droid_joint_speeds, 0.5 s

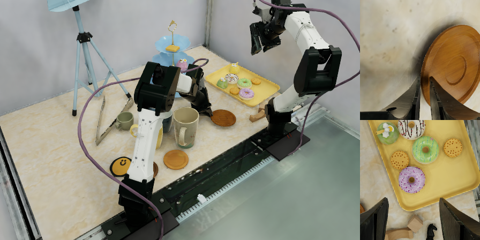R joints -31 54 66 -57 -12 -12, 228 -406 244, 68 -18 -71, -25 -97 0, 52. L joints -57 125 87 -14 19 -30, 225 -167 27, 4 -67 -74, -57 -62 53, 9. Camera -439 467 797, 61 -44 -66, -59 -81 0

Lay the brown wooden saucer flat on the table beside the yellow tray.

[0.00, 0.00, 0.00, 0.00, 0.00, 0.00, 0.42, 0.00, 0.00, -0.01, 0.01, 0.00, 0.00, 1.00]
